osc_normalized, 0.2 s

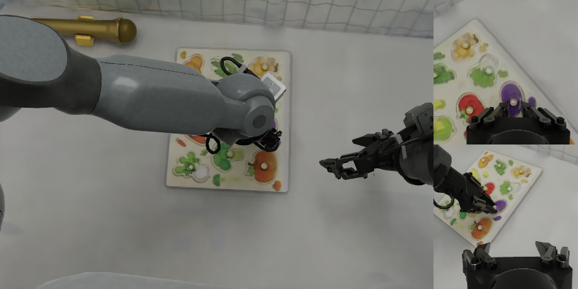R 429 -219 109, 25 45 -86, 64 -74 -20, 81. L 482 -87 18, 24 -18 -95, -59 -81 0, 23. Camera 105 -37 1086, 31 4 -95, 12 -99 0

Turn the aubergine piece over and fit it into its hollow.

[0.000, 0.000, 0.000, 0.000, 0.000, 0.000, -0.81, 0.000, 0.007, 0.068, 0.007, 0.003, -0.002, 0.46]
